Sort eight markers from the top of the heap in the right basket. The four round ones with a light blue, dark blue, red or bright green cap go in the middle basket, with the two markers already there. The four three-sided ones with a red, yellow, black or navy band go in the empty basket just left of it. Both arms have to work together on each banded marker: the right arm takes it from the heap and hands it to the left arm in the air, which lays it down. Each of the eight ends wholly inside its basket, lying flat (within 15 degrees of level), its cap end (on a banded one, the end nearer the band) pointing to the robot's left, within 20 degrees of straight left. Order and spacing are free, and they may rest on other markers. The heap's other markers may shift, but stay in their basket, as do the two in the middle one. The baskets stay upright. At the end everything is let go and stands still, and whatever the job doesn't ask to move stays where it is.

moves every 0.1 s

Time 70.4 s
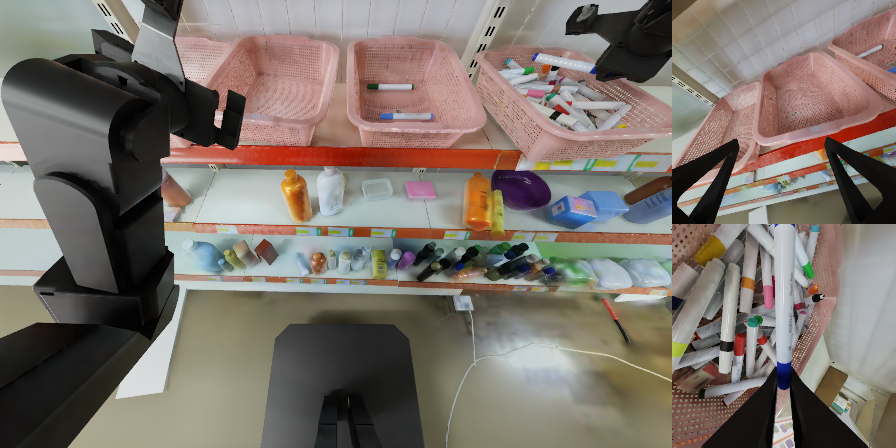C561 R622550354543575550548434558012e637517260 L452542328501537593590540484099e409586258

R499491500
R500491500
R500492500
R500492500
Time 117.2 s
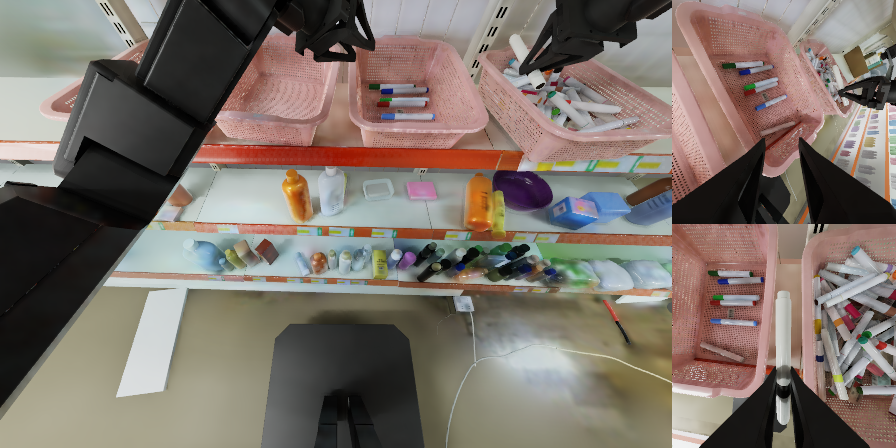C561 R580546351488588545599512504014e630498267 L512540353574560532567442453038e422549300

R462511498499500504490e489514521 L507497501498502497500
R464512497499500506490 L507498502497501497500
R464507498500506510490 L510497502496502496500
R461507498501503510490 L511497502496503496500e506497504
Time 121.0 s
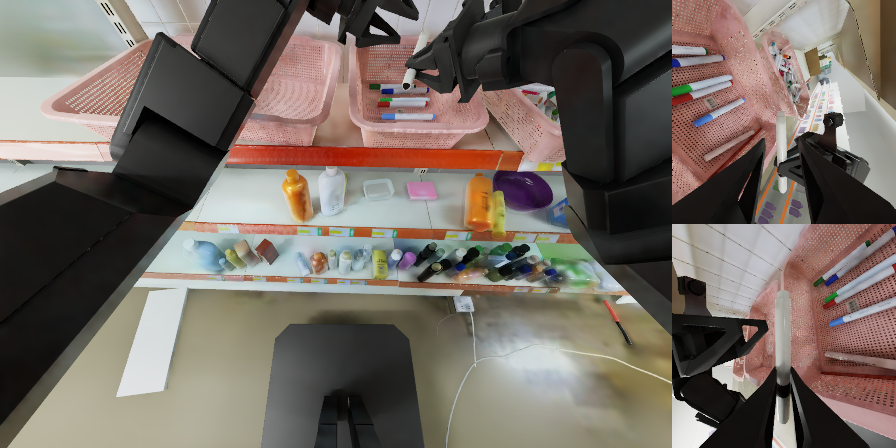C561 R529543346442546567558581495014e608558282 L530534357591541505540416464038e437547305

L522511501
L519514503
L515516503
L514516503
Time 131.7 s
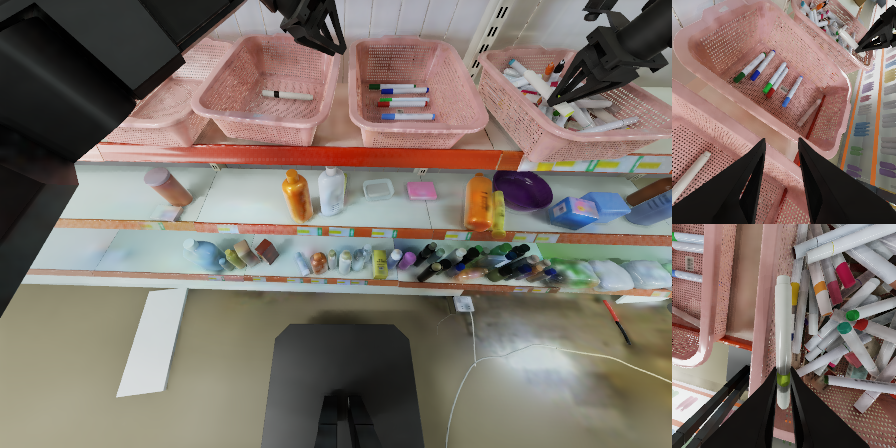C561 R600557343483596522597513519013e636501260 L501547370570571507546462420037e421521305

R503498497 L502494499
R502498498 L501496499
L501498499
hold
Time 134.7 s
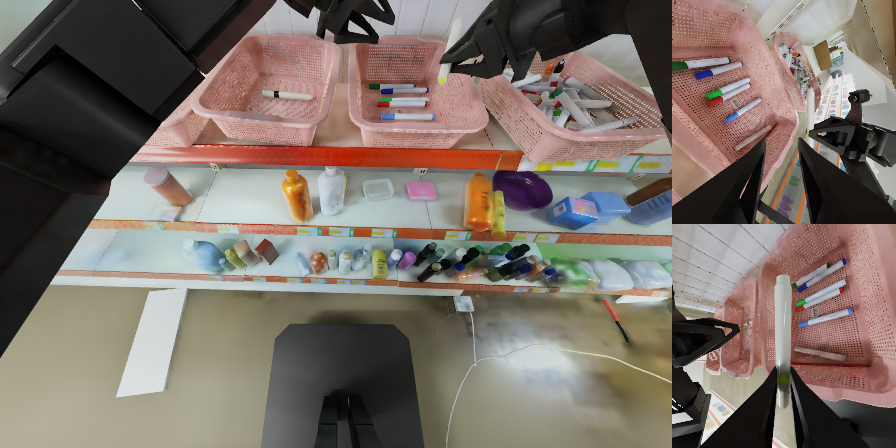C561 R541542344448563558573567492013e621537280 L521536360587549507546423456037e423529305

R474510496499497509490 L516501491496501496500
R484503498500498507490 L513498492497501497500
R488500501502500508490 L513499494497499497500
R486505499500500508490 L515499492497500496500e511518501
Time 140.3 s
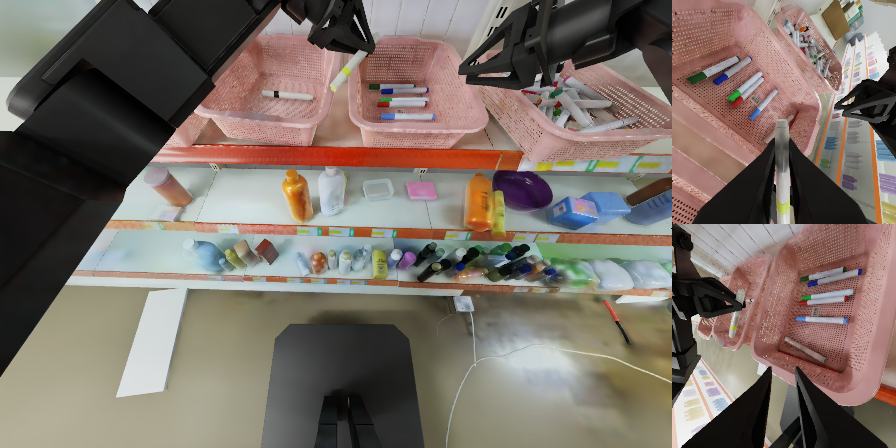C561 R551543340439563548579556526026e631537266 L514544362579561501545444430014e424532305

R527499508504497491500 L471507511507503508490
R533498510504499491500 L467508514507501508490
R530499508505494487500 L465510511510507510490
R527498508504497491500 L472508511506503508490e490483498
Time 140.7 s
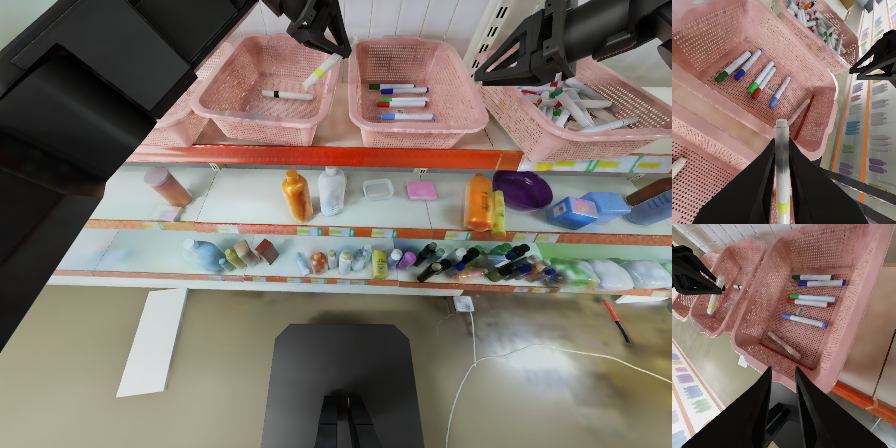C561 R559545342444569546583543537026e634532263 L504547365572569503543458420014e420529305

R530497509505497491500 L469508514507501508490e489481497
R533500508506493487500 L465511511511507512490
R540500510506494485500 L462515514512506513490
R543498511506495485500 L463516515511506512490
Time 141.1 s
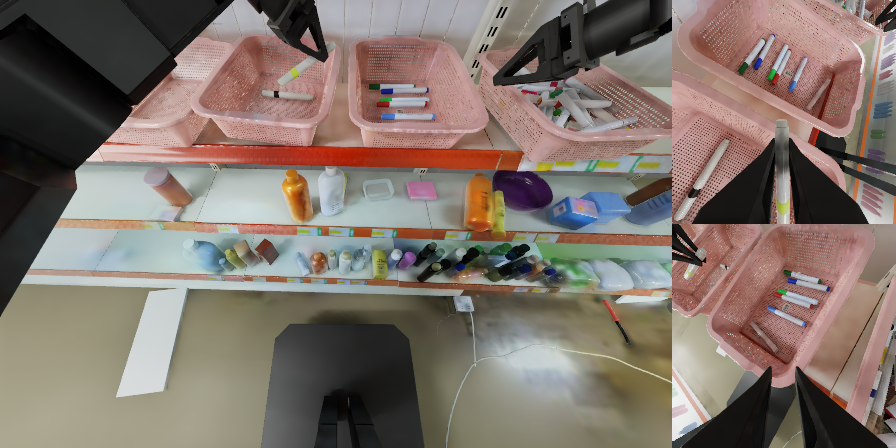C561 R568547343449574544583527550026e636529260 L494550369564577507539476411014e418523304

R541498510506494486500 L467516513511507512490
R541498509507494486500 L470515515512506512490e498485500
R542498508507494486500 L474516513512506511490e499486500
R542497507506494486500 L473518513512506513490
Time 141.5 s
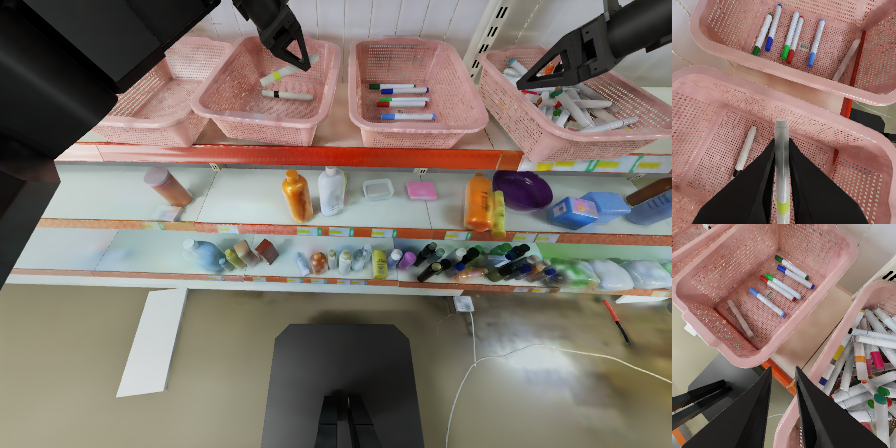C561 R582549345460580544576502565026e638526257 L483556374551584516527502404014e418518304

R542497508506494486500 L479520511511507512490
R541497507507494486500 L483520511511507511490
R542496506507495486500 L489519511511508511490
R542495505506494486500 L493520510511509511490
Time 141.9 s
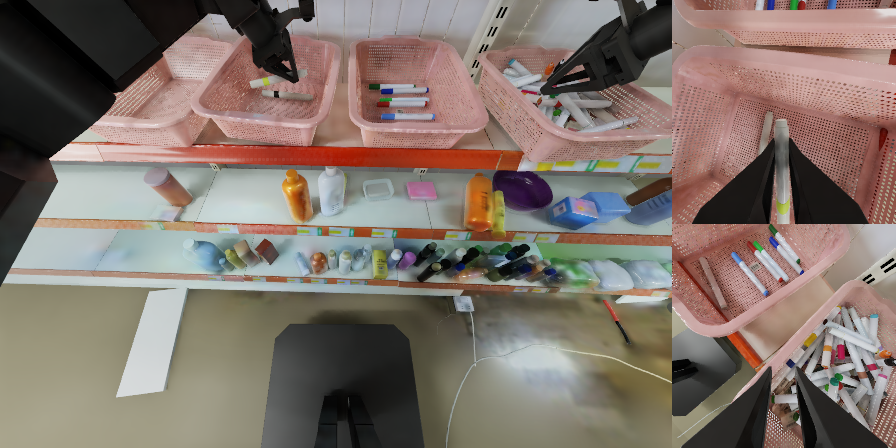C561 R593551346469584545565484574026e639524255 L476563378540588526516521404014e418518304

R541494506507493486500 L497521509511509511490
R541495506507494486500 L503522507511510511490
R542497504506494487500 L507526502508509508490
R542497505507494487500 L512529497504508505490
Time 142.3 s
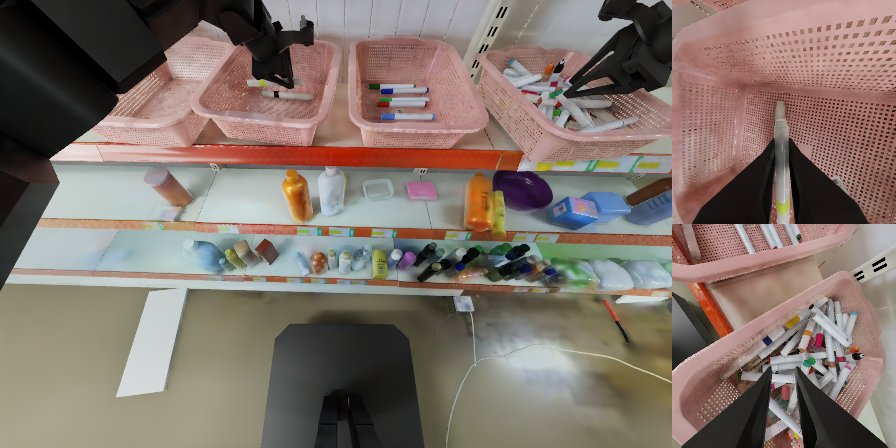C561 R605553348480585549547465581026e640522254 L472570384531587538503539408014e419518304

R542497507507494487500 L510526494501505504514
R540495507507493487500 L510519492498503501509
R537492509508494489500 L510510493498503500507
R529492509507495492500 L508507495
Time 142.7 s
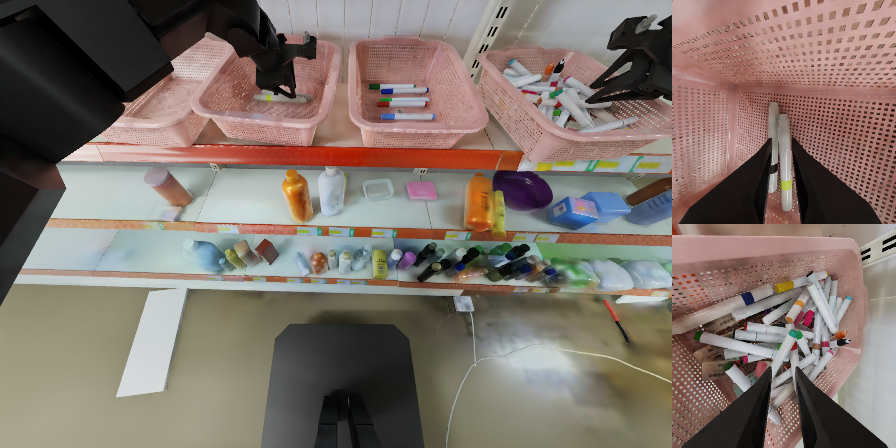C561 R622556350492584554525450583026e640522253 L473574384530587538499540408023e419520305

R523494507505496493500 L508507496
R517497506504496495500 L508507496
R512497507504497496500 L507507496
R510497506503498497500 L503506497
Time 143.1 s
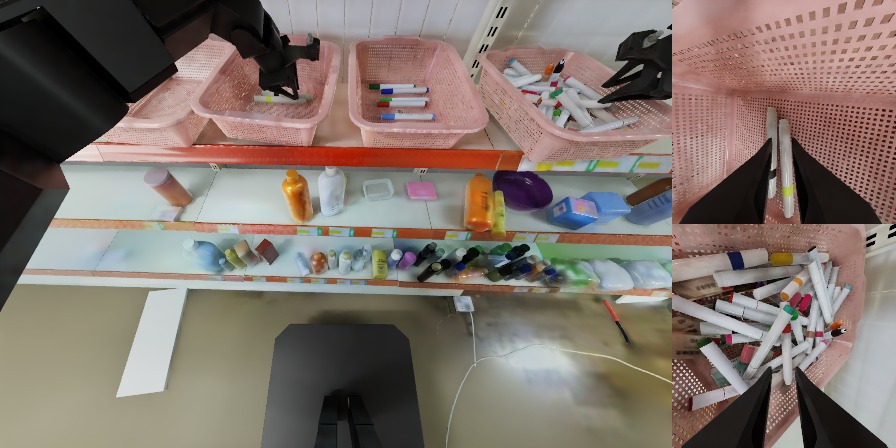C561 R629557352495582557516445582026e640522253 L474575383530588537498540408023e420520305

R507497505503498497500 L502505497
R507497505502498497500 L502502499
R506497504502498497500
R506496505502498497500
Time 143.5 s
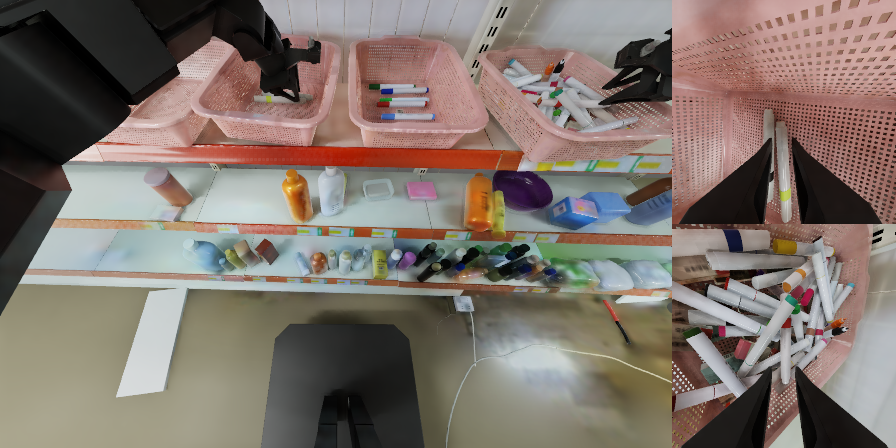C561 R631559353496582557511443582026e640522253 L475576383531588537498539408023e420520305

R508495505503498497500e501489499
R505493504503499498500e501490499
R507493499
R508492498
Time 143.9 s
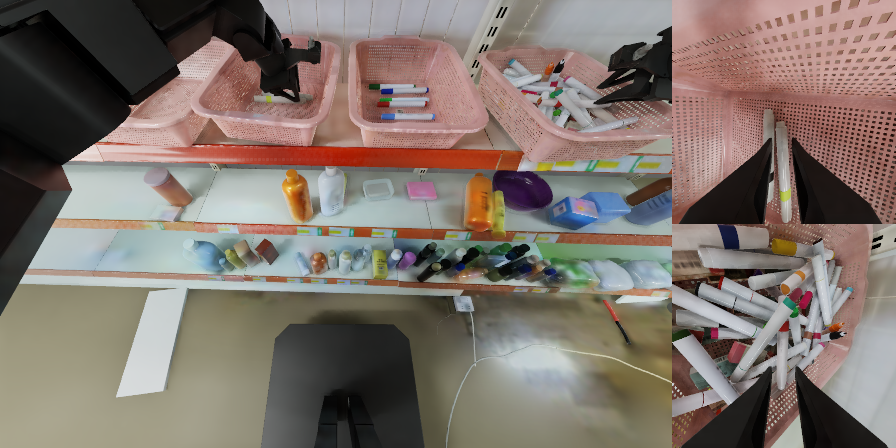C561 R631559354496581559508442581026e640520254 L475576383531588537498539408023e420520305

R508492499
R508492499
R507492499
R506494499
R503496500
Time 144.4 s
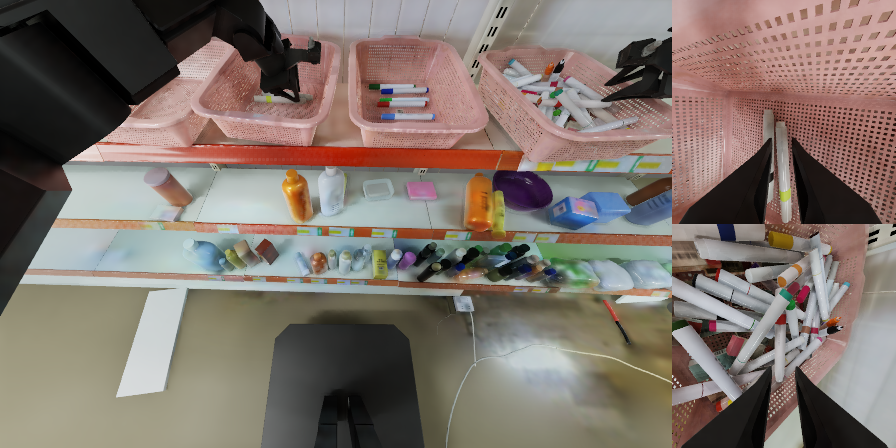C561 R632558354497580560508441580026e640519253 L475576383531588537497539408023e420520305

hold
hold
hold
hold
R500505502495501502500 L499490497502500500516
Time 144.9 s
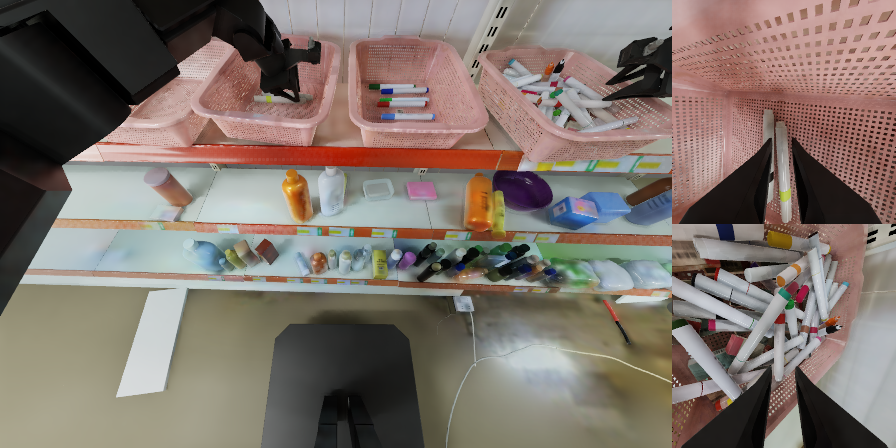C561 R633558354497581558508442581026e640519254 L475576383530588537497540408026e420520305

R500509505490501504500 L498481494503500500516
R498512512488502506500 L501474491507502498509
R493515515487501507500 L495471494511501498500
R496518513491501505500 L498473492511502498500
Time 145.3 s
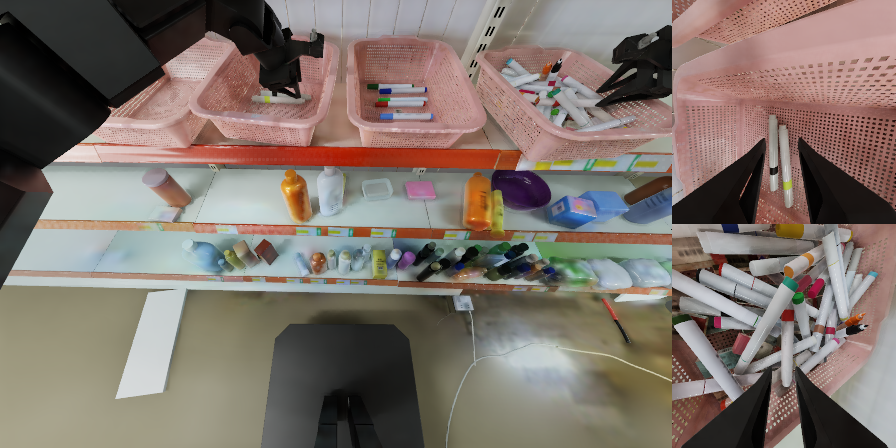C561 R633562356492589545512456589026e635516263 L477569380531584544495548412037e414520302

R498518512494502503500 L500479491511503499500
R499519508496501501500e491494514 L502483490510503499500
R496515509e493494511 L502484489510503498500
R496508504 L502483491511502499500
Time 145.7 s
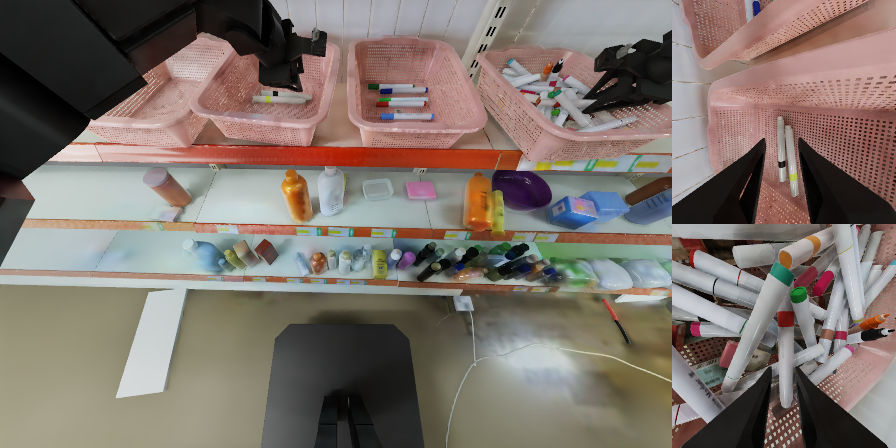C561 R634568358492591542514460590026e633514268 L479564377533577554491560420037e409522299

R495505503 L502483490510502498500
R493504503 L504483490511503498500
R493504503 L503483490511502499500
R493504503499500501474 L504485488510502499500
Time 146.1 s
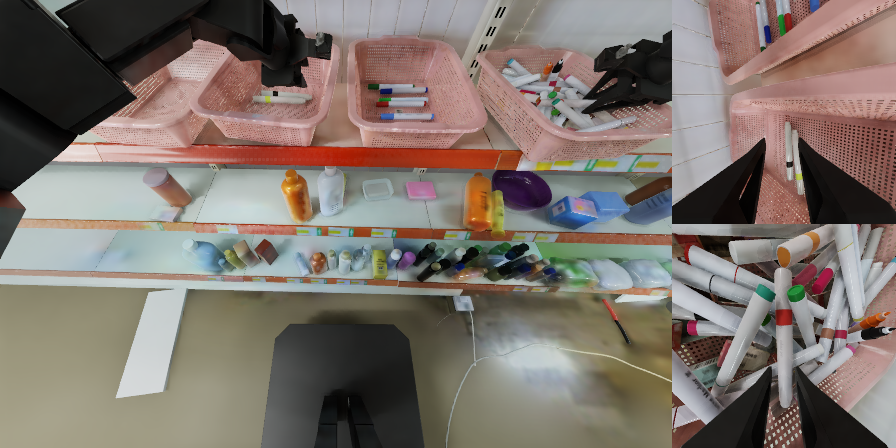C561 R634568359492591542515460590020e632514268 L483559373536568564489571430037e405524297

R493504502499499501474 L505484489511502499500
R494503502500499501487e498494502 L505485488510502498500
R499503500500500499487e499493501 L504485488510502498500
R504503496498500498487 L504486489511502499500
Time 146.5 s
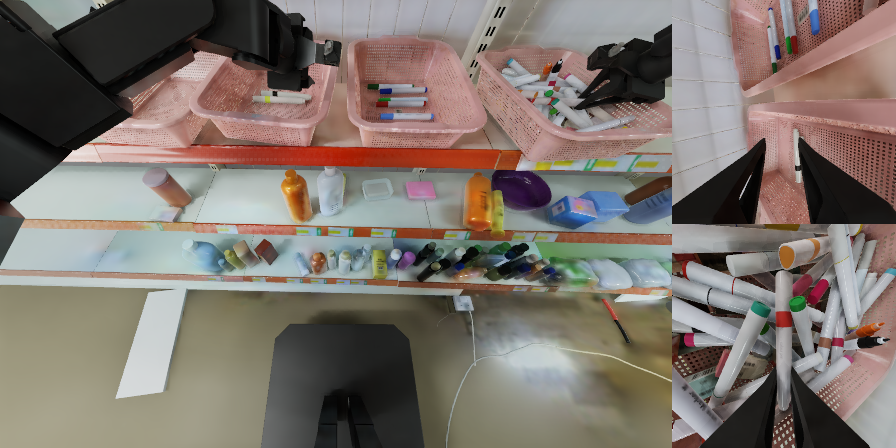C561 R632568360490590542514459590014e632513269 L488555369540558572487581442037e403526295

R503501497 L505486488510502499500e493511493
R507495497502500495490 L506487487510502498500e494512494
R511488497504499490490 L508486488510502498500
R514482494506498487490 L508487487510502499500
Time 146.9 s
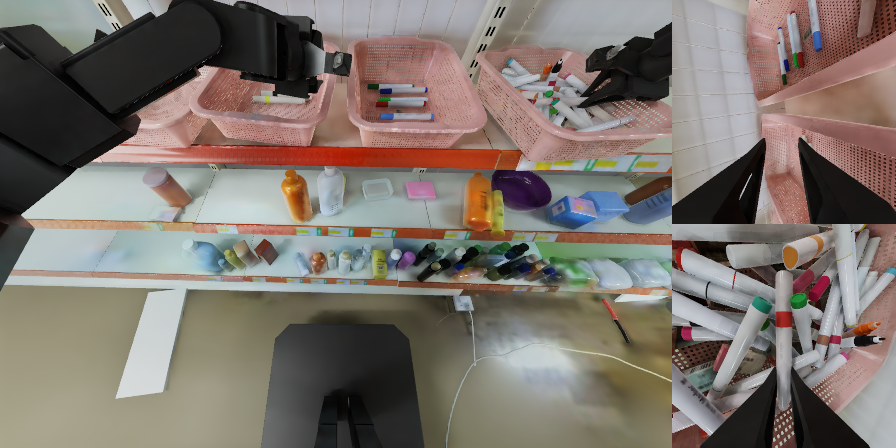C561 R633566360498590544509456589014e633512268 L492551365543546578486588455037e402530294

R519478493507499485490 L507486488511502499500
R513469489509500491490 L508492487509502499500
R503463489511500496490 L507493488508502499500
R498463491512499500490 L505493491506501499500
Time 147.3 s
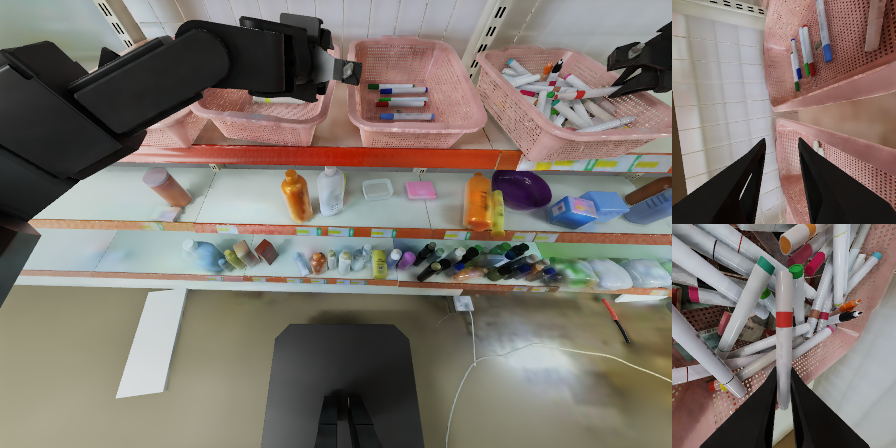C561 R638558356510585552503447585014e637511260 L497547361546535582487594467037e402533294

R489473494509499502490 L504495492504501500500
R483481495505500504490 L503496494504501500500
R482486496504499504490 L503497495503501500500
R488491496503499503490 L502499495502500500500
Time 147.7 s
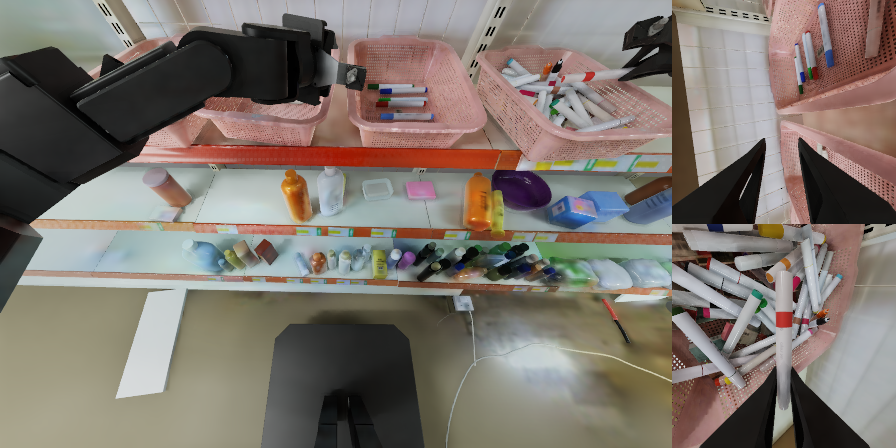C561 R632550355508581558504442581014e639511255 L498546359546531583486595472037e402534294

R492495494502500503490 L502498497
R494497494502501503490 L503498496502501499500
R494498495502501503490e503496492 L504498497
R495498495501500503490e503495493 L503500496
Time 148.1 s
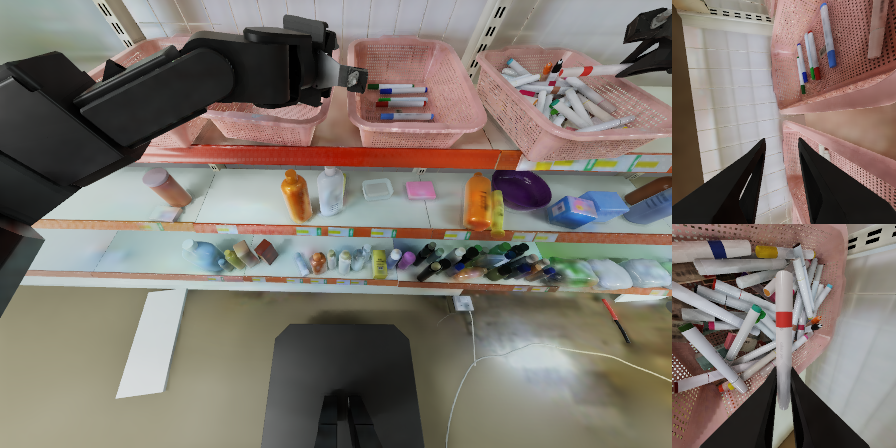C561 R629550354505580560507440580014e640511254 L498546358546529584487596474037e403534293

R497497494 L503498496501501500500
R495489497503501502490 L504497496
R497490498503501502490 L503498497
R501493497 L502498498
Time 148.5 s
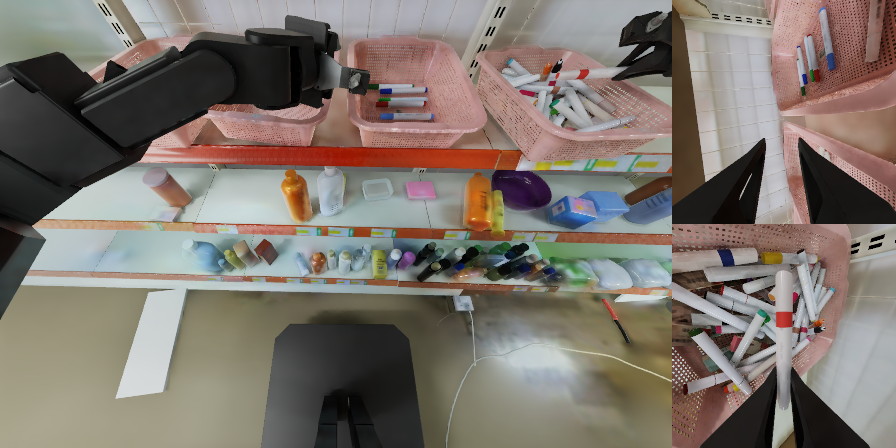C561 R627549353505580560507440580014e640511253 L499546358547528583486596475037e403534294

R502495498 L501499499
R501495498
R501495498
R501495498
R502495499
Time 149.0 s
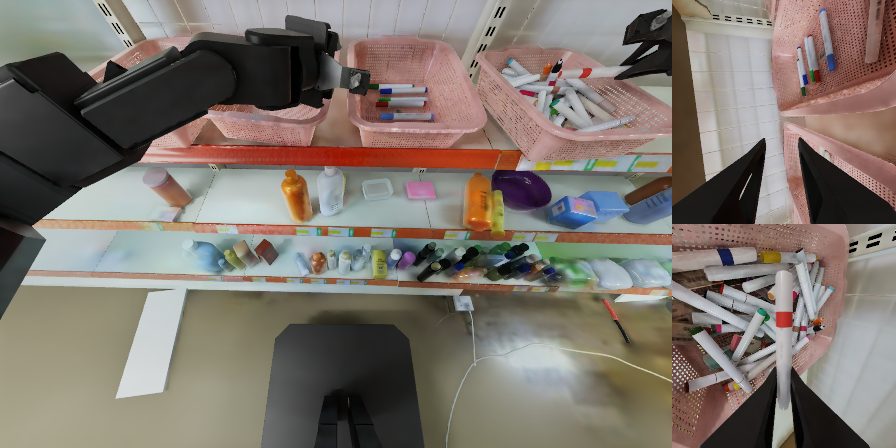C561 R628548353505580560508440579014e640511253 L499545357547528583486596475037e403534294

R500496499
hold
hold
hold
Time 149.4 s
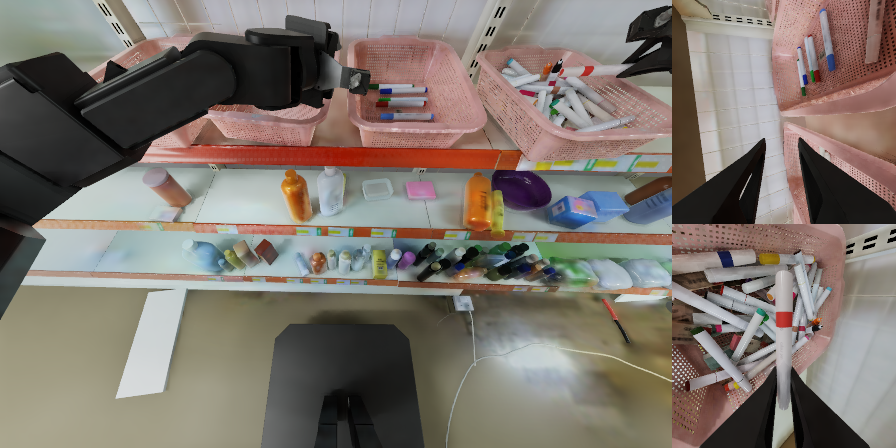C561 R627548353504579561508439579014e640511252 L499545357547528583486596475037e403534294

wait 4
R485499498500500502490 L504498497503500500500
R471498497499500503490 L507497495505501500500
R470500498499499502490 L509500492503502499500
R467501499500499503490 L508501493503502500500
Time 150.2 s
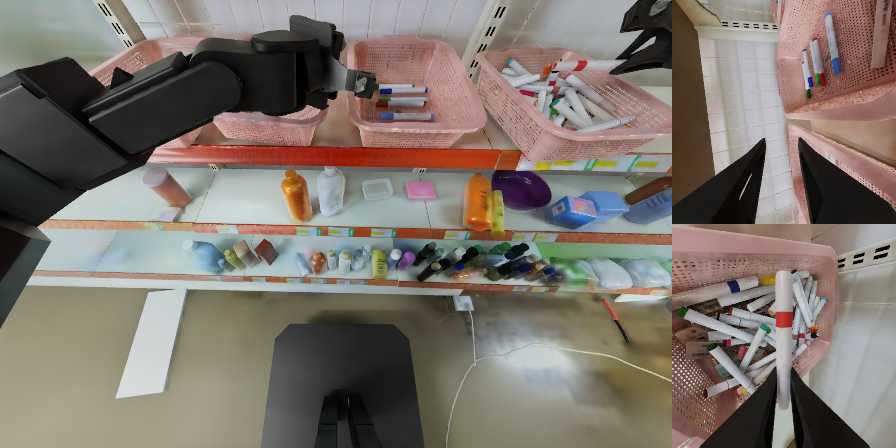C561 R620545351503579561513439578014e640511252 L502544356548523585487597482037e404535294

R462503497499499503490 L509500493504502500500
R456505496498497503490 L510499492504502500500
R468508499498496502490 L507501493
R467508499498497502490 L506500494502501500500
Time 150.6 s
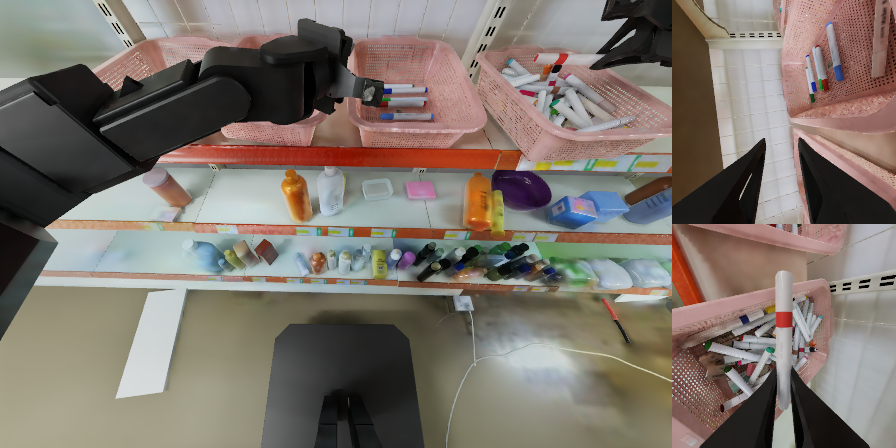C561 R609544350499579561515439578014e640511253 L505543354550519585486598486037e405536295

R464508497498499503490 L507499494504501499500
R454508496498497503490 L510500492504502499500
R465511498497496502490 L507503494
R466512497497496501490 L506500495503501500500
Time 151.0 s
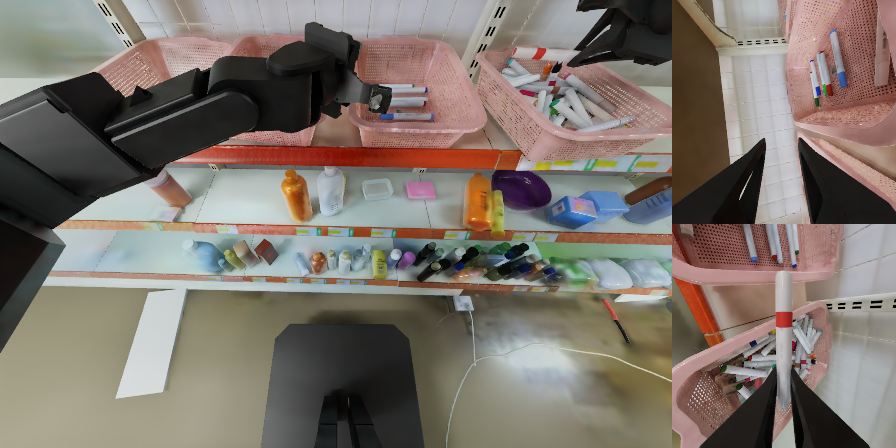C561 R597542349497579562520440578014e639511256 L507542351551513585487599493037e407538295

R464510496497499503490 L507498494505501500500
R453509495498497504490e492513519 L510501491504502500500
R464511497498496502490e493513516 L507502494
R464509497498496503490 L506501495502501500500
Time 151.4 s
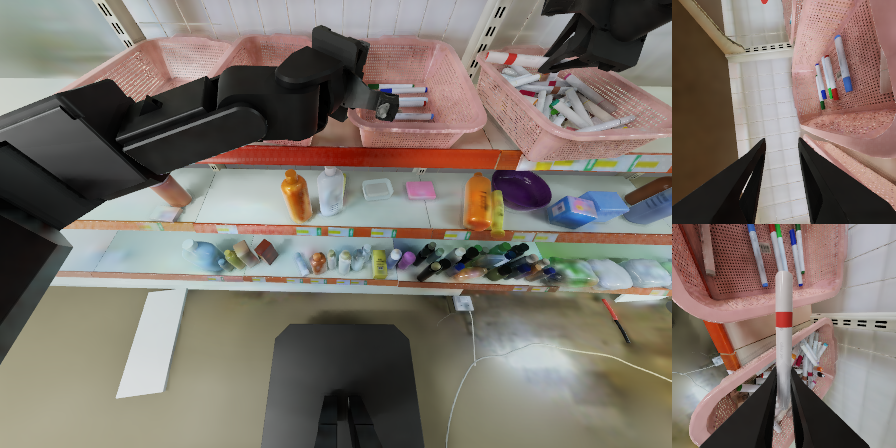C561 R586544348494580560522443579014e637513261 L510541349552507585487599499037e408539296

R464502497499500504490 L506499495503500500500
R453502496499498505490 L510499492504502500500
R463505496499495503490 L507500494502502500500
R467505497499496503490 L506502494501501500500
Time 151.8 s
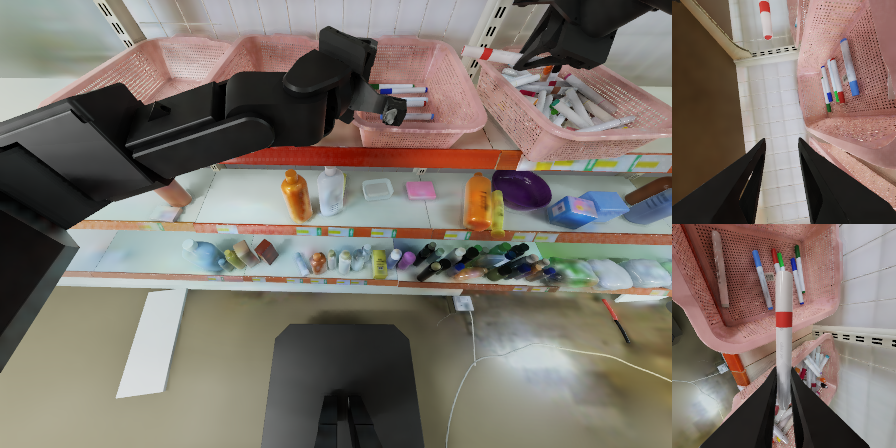C561 R574542347491579560525444579014e634514266 L513540347553503585487599505037e410540297

R466505497498500504490 L507500494504501500500
R454504495498498505490 L511500491505502500500
R462506495499496503490 L507502494
R466506495499496503490 L506501495502501500500
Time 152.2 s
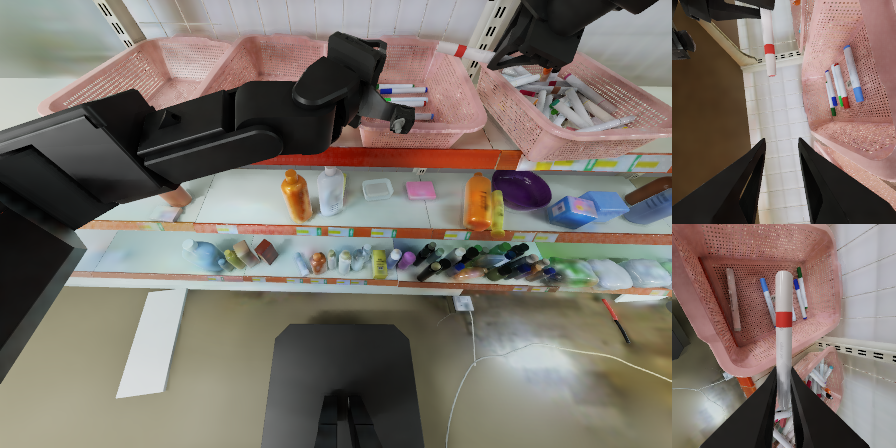C561 R563542346488579560529445579014e630515272 L516539345554498584487599511037e412541298

R465504496499499504490e487498517 L506499495504501500500
R458504495498498505490e484496521 L509500493503502499500
R466503494499496501490 L507501494
R472498497501497501490 L505501496502500500500
